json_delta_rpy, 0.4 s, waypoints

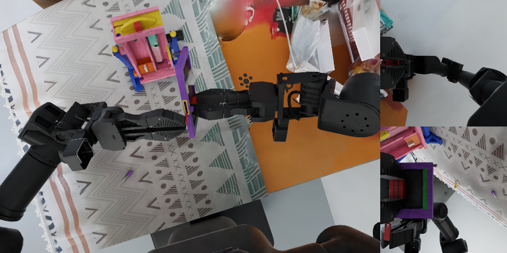R 311 -92 218, 27 94 -22, -58 34 74, 32. L 278 -39 293, -23 -96 17, -77 8 -63, 10. Camera 271 -55 808, -1 -1 -100, -31 -95 1

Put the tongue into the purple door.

{"right": {"position": {"x": -0.2, "y": 0.1, "z": -0.2}, "grip": 0.00}, "left": {"position": {"x": 3.0, "y": -0.4, "z": -1.7}, "rotation": {"roll": -1.1, "pitch": -0.2, "yaw": -0.4}, "grip": 0.00}}
